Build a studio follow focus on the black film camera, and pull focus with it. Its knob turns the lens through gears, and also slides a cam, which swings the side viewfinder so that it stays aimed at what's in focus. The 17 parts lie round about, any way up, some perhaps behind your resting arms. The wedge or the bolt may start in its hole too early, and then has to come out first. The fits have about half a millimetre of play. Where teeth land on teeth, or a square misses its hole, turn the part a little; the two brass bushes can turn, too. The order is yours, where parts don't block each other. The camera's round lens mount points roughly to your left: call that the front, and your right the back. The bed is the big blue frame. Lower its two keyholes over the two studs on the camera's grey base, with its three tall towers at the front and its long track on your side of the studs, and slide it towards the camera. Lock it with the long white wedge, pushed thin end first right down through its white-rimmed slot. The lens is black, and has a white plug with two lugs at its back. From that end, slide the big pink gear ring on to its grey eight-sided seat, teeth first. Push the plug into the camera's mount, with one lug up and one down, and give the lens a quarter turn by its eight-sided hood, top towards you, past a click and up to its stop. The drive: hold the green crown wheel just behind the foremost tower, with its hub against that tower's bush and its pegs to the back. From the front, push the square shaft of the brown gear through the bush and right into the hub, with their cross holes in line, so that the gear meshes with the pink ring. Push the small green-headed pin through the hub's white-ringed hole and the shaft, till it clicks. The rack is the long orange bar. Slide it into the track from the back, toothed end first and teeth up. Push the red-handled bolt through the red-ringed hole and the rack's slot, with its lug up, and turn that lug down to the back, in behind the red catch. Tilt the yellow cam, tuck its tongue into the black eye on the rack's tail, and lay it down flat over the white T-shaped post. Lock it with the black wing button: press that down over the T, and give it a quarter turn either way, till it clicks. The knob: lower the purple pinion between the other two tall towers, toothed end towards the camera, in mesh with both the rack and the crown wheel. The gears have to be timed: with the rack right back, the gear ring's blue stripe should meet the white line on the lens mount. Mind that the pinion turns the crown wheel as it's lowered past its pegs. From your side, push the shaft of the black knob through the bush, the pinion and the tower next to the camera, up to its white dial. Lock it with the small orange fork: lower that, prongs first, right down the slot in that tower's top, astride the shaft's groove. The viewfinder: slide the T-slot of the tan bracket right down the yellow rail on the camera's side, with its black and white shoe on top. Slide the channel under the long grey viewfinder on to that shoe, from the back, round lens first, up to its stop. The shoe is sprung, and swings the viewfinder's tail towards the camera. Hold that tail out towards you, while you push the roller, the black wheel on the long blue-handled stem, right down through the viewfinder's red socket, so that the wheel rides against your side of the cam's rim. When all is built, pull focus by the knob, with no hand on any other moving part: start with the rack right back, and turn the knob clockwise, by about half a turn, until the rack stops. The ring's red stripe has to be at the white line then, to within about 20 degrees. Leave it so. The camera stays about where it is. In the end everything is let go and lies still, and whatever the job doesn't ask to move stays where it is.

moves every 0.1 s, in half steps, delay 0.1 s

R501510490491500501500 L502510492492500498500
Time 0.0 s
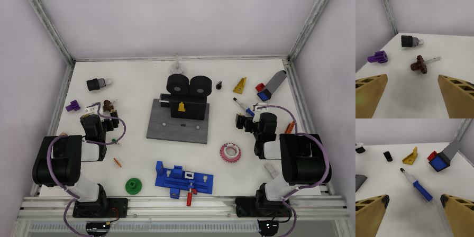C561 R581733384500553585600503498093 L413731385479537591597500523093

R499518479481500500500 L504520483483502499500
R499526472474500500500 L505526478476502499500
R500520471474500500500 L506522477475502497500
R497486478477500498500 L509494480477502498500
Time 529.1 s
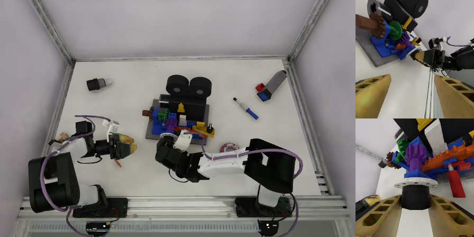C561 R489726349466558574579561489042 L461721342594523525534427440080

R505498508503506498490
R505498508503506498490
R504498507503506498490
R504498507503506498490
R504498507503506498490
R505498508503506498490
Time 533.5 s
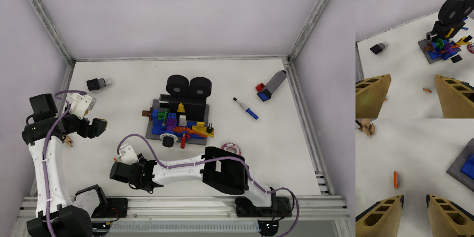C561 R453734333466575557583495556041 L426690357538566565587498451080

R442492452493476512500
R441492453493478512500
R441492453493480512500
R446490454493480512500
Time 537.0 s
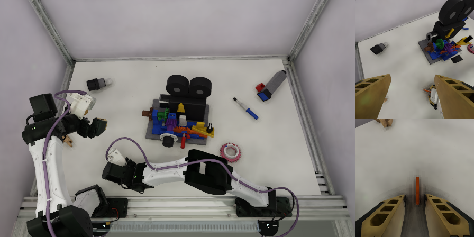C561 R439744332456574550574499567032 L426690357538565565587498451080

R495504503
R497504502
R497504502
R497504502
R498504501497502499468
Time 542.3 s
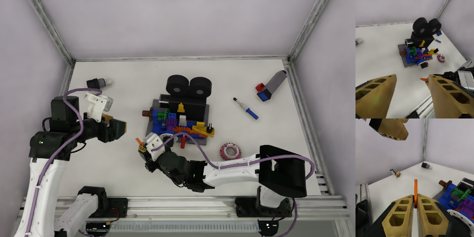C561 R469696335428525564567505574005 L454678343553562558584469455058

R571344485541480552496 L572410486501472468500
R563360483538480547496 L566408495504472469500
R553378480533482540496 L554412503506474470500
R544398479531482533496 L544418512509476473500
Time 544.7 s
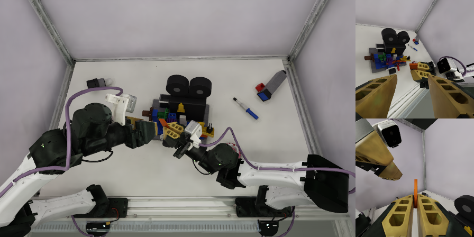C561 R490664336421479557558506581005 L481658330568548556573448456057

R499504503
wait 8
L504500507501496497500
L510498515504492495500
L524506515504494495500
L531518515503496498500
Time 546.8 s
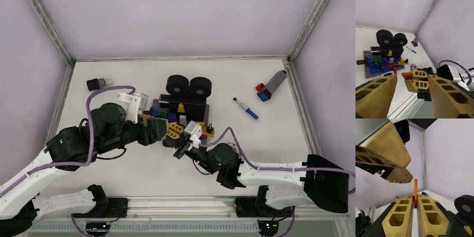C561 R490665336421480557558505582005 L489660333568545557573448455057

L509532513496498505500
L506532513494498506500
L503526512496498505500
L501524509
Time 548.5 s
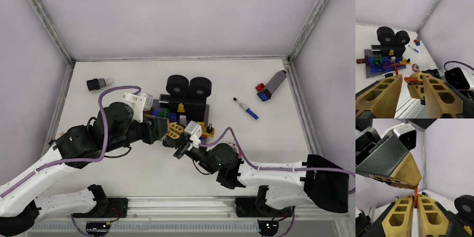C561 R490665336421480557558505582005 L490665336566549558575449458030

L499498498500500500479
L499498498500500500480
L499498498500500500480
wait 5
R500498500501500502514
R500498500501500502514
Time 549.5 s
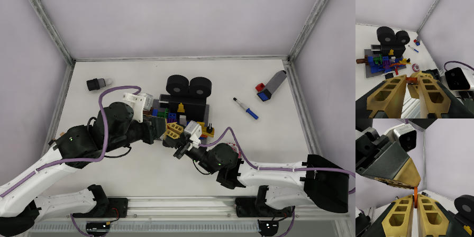C561 R490665336421480557558505581006 L490665336566549558575449458021

R500498500501500502511
R500498500
R500498500
hold
R505502497498502501500
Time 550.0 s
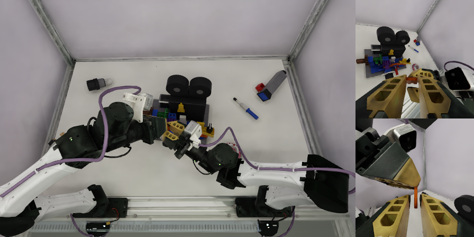C561 R490665336421480557558505582017 L490665336566549558575449458021

R511506495
R525514486499504498500
R536520479
R546520472
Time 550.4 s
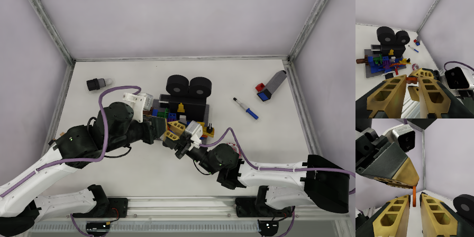C561 R491665336422480559559505581017 L490665336566549558575449458021

R540514467
R534514471
R527518475
R520520480498500494500
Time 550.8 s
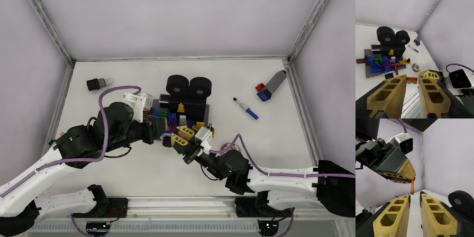C561 R497666332422478559560506580017 L490665336566549558575449458021

R516518480498498494500
R515518479498498494500
R512524478499496491500
R510530479499496491500
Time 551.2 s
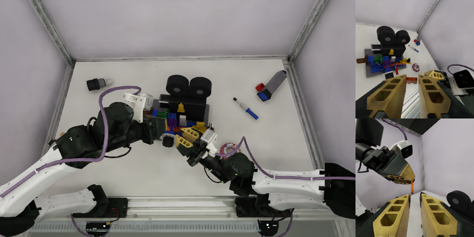C561 R501665330423476559559508580017 L490665336566549557575449458021

R508528483499496491500
R502528484499496491500
R501524487499498491500
R500522488499498491500
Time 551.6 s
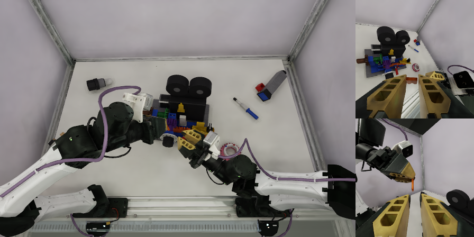C561 R502666329423476559559507581017 L490665336566549558575449458021

R500522488499498491500
R501522490499498491500
R501522490499498491500
R500520493499498491500
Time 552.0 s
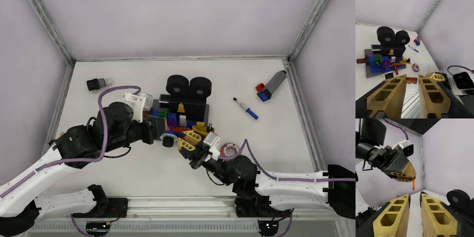C561 R502666328422477558558507581017 L490665336566549558575449458021

R498516497498500494500
R497512499
R497506499
hold
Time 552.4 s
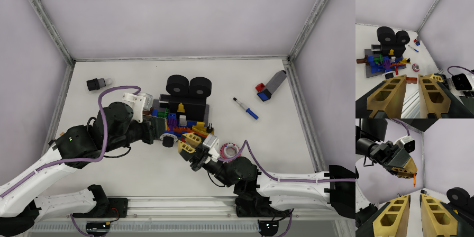C561 R502668328421479558558506581017 L490665336566549558575449458021

hold
hold
R495512496499488496510 L502504525508492502490
R493520493498476494510 L505508552519482504490
R501526504498474494525 L508530571522478512490
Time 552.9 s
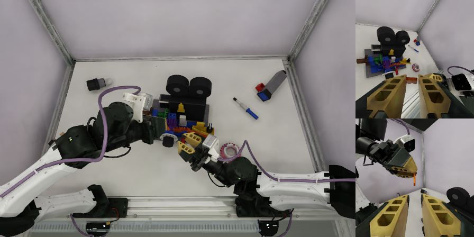C561 R502669327420480557558505582024 L490664336565548558575449458021

R510522512498476497520 L511556586521474517490
R516516514497476499510 L511578591518472524490
R517512511500476500520 L508582590516472525490
R517510511500474500520 L506576587520472523490
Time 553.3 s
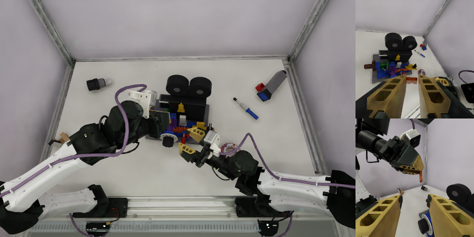C561 R504675332417485553553502585050 L491671346556548568582457463021

R517510511500474500510 L503572586520472523490
R519510514502474499515 L503574586521472525490
R520514516502474499515 L502576587519472526490
R521516517503474498509 L498576585518472524490
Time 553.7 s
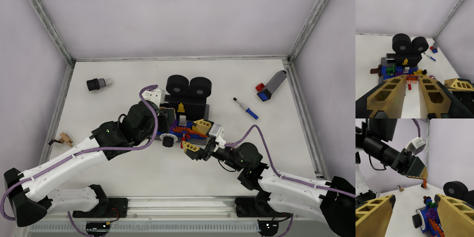C561 R508678338414488549549501587075 L493681356542549576590468470021

R522518519503474498500 L496578581516474525490
R525516520506474498500 L495580580516474525490
R526516521506474498500 L495582577517474527490
R528522525504474495500 L494582568514476525490
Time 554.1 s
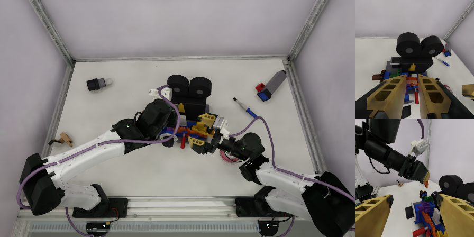C561 R513685346411494545545500589079 L494691367529548583595479479021

R529524529503476493500 L493580559511480524490
R529526534505478492500 L490576554507482522490
R519508526507480496500 L488564541508484519490
R517500530511480498500 L485558529505488516490
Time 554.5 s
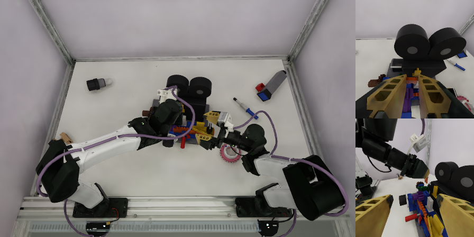C561 R519696353408503540540504591079 L495701375519548586598488485021

R520500535511482498500 L486550519505492511490
R527514545508484495500 L484554515503492512490
R531520547506484491500 L483564514500492514490
R532524549506484491500 L480568510498494516490
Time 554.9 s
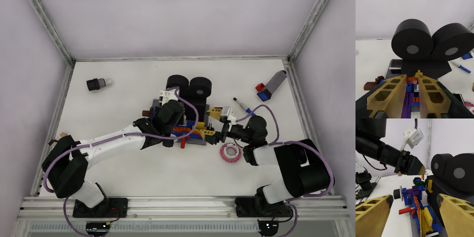C561 R524701360407507536536505593079 L496704377517547587599489487021

R535532554502484492500 L477564505496494517490
R538544554496486491500 L474562505496494517490
R531538540495486492500 L476556504498494516490
R527530535496486493500 L476552504497494514490
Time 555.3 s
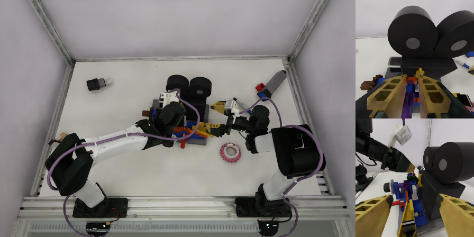C561 R529706369406511533534503594079 L495708377516548586599491487021

R525526531495488496500 L476546504499494513490
R526528536495490496500 L479542504499494513490
R524526530493492497500 L479542504499494513490
R521520525494492499500 L479542504499494513490
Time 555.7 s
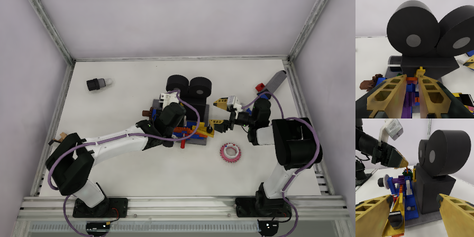C561 R533710375406514531532503595079 L495709377515548586599491487021

R515514516496492501500 L481536503499496513490
R514508515496494501500 L488518503500498507490
R513504516498494501500 L495502503
R515500519
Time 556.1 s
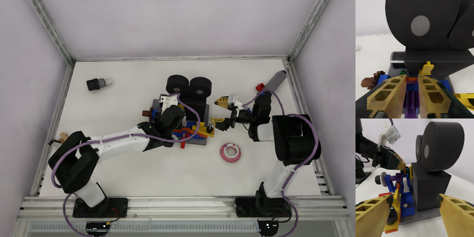C561 R534712378406515530531503595079 L492714378511550586599497489021

R516502521
R516502521497496502500
R514502517
R512502511
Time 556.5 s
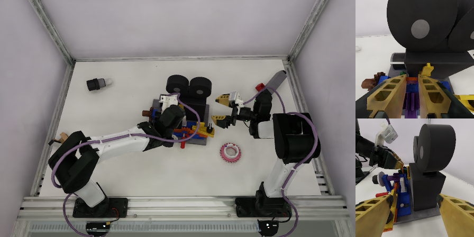C561 R536711380406515530531502595079 L492714378511549586599497489021

R510504508
R510504505
R509504506
R509502506
R509502506
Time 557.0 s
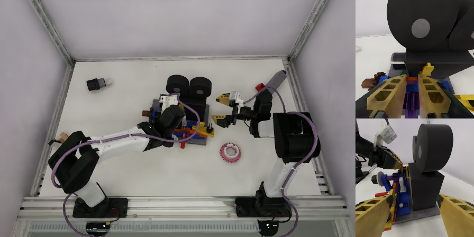C561 R536711381406515530531502595079 L492714378511549586599497489021

R507502503
hold
hold
hold
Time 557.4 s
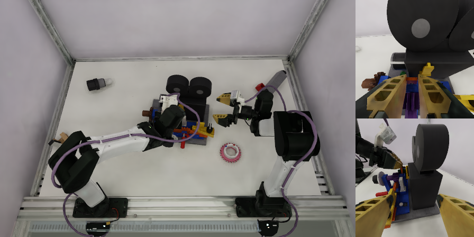C561 R537712381405515528529504596079 L492714378511549586599497489021

hold
hold
L501496502506500498490
L502490506512498497490
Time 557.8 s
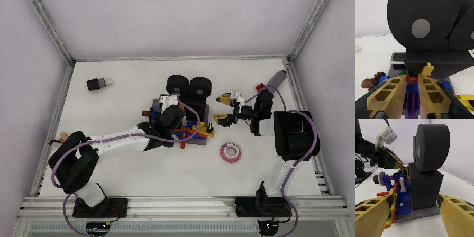C561 R537712381405515528528504596079 L492714378511549586599497489021

L501496504512498497490
L503498505509498496490
L502498503508500497490
L504502502504500499490
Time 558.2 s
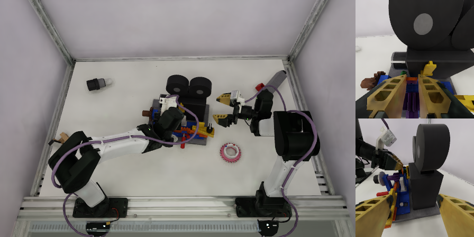C561 R537712381405515528529504596079 L492715378511547588599496490021

L503506501
L504502502
L504502502
L504500502
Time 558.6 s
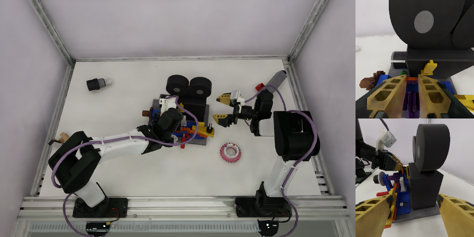C561 R537712381405515528529504596079 L491716378511547588599496489021

L504500502
L504500502
L504502502
L504502502
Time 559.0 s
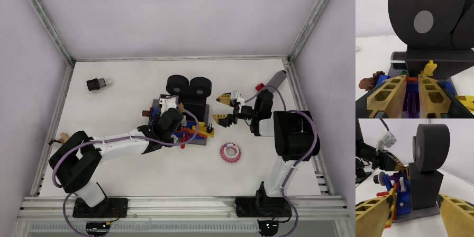C561 R537712381405515528529504596079 L492716378511546588599496489021

L503502501
L503504501
L502504499
L502508499
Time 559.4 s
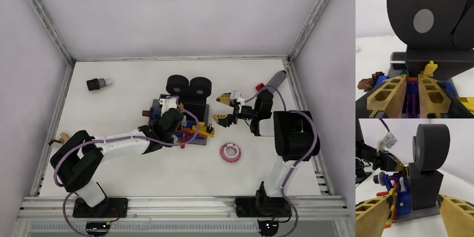C561 R537712381405515528529504596079 L492716379511545588599496490021

L499510498
L499508498
L501510497
L501510497
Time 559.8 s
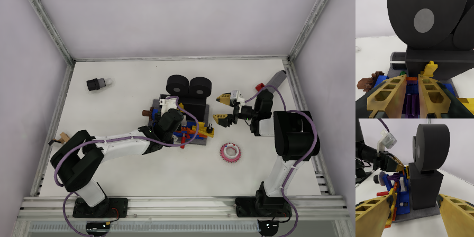C561 R537712381405515528529504596079 L492716379511545589599496490021

L501510497
L501510497
L501510497
L501508497
L501508497
L501508497
L499508498
L499508498
L499508498
L501508497
L501508497
L501508497
L501506497
L502506496
L502508496
L502510496
L499512496
L499516496
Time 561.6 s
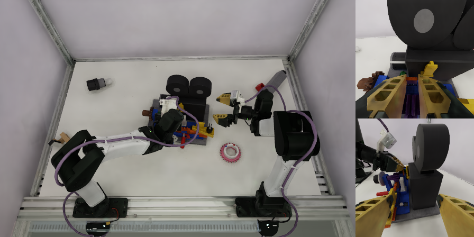C561 R537712381405515528529504596079 L492716379510544589599496490021

L499516496
L499516496
L499516496
L499516496
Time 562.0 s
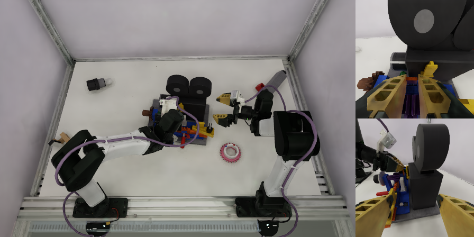C561 R537712381405515528529504596079 L492716379510543590599496491021

L499516496
L499516496
L501516494
L501516494
L501516494
L499516496
L499516496
L501516494
L501516494
L501516494
L501516494
L500514493
L497514492495502503490
L498510494
L498504494
L498502494
L498498494497502502490
L498498494
L498498494
L498498494
L498498494
L498500494
L499500496
L499502496
L501504494
L499506496
L499510496
L499512496
L499516496
L499516496
L499516496
L499516496
L499516496
L499516496
L499516496
L499516496
L499516496
L499516496
L499516496
L499516496
L499516496
L499516496
L499516496
L499516496
L498514494
L497512492496502505490
L497506492496502505490
L499498491
L502492492498502504490
L502488492498502501490
L503484493
L502482496
L503482498
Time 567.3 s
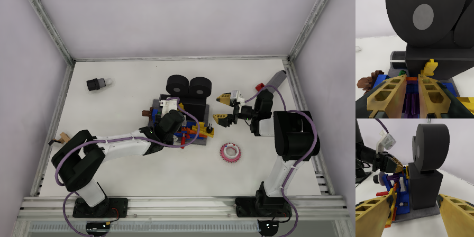C561 R537712381405515528529504596079 L492717378510544589600497490021

L503482498502502496490
L503488498
L503492498
L503494498502502499490
L502498496
L502498496
L502498496
L502498496
L502498496
L502498496
L501498497
hold
L502496499
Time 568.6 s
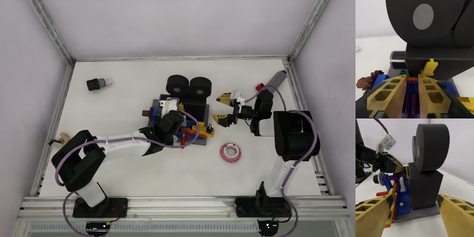C561 R537712381405515528529504596079 L492717378510544589599497490021

L502496499
L502496499
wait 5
L502496499
L503496501
L503498501
L503502501
L503504501
L500506500
L500506500
L500506500
L500506500
L500506500
L500506500
L500504500
L500504500
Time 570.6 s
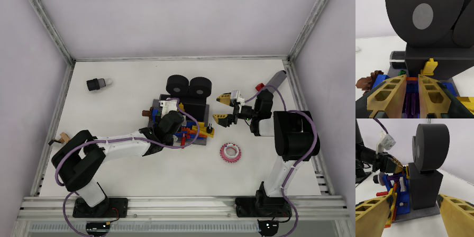C561 R537712381405515528529504596079 L492717378511543589599497490021

L500504500
L500504500
L501504502
L500504500
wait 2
L501504502500500500514
L501504502500500500514
L501504502500500500512
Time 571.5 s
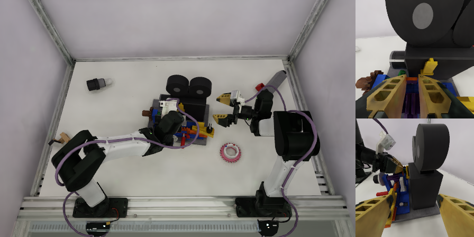C561 R537712381405515528529504596079 L492718378511544589599497489027

L502494506
L500492507
L500492507
L496492501502496499500
L490492495501494502500
L487488484501494502500
L486484475501492502500
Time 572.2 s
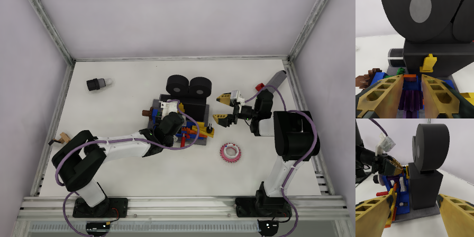C561 R537712381405515528529504596079 L492719377512545589599498488034

L483480473500492500500
L480474477503490498500
L483458478507492493500
L489448476510494489500
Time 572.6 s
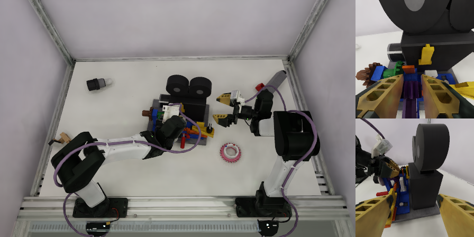C561 R537712381405515528529504596079 L492721373511548587599502487034

L491450482508494487500
L489458490508492490500
L484468498506492491500
L486472500506492491500
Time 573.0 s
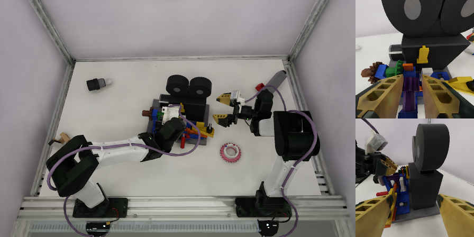C561 R537712381405515528529504596079 L493718370512547587599500486034

L488470500506492491500
L488470500506492491500
L489472502506492491500
L493482500506494494500
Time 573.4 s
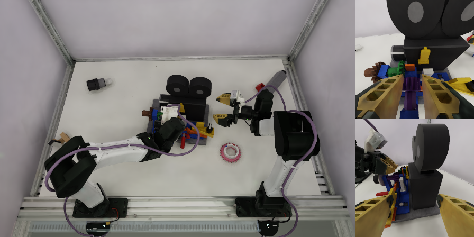C561 R537712381405515528529504596079 L492716370512546588599499487034

L496494501
hold
hold
hold
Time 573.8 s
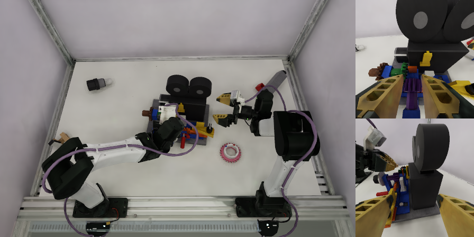C561 R537712381405515528529504596079 L491714371510544589599497490034

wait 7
L499512496490502507495
L497524492480504513495
L499522496471504514487
L507512503467504512490
